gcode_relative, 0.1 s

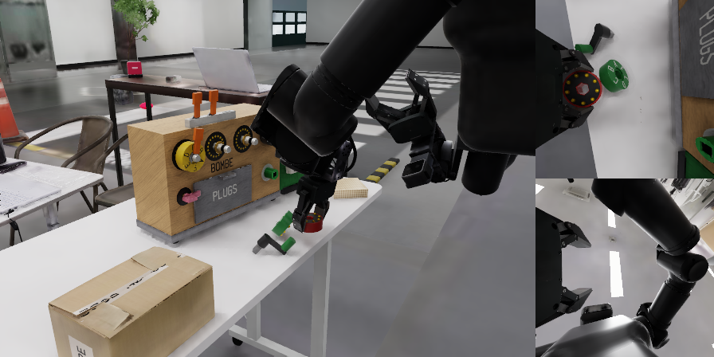R 185 -39 389, 42 46 78, -89 2 46, 79. L 357 -62 46, 20 -2 -98, -13 -99 0, 66. Camera -128 780 500, 55 -76 -33, -81 -58 0

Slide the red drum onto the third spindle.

T1 G91 G1 X0.0 Y0.0 Z0.0 A0.0 B0.0 C0.0 S80.1
T2 G91 G1 X1.5 Y-0.9 Z4.0 A-0.2 B-0.2 C-0.1 S56.9
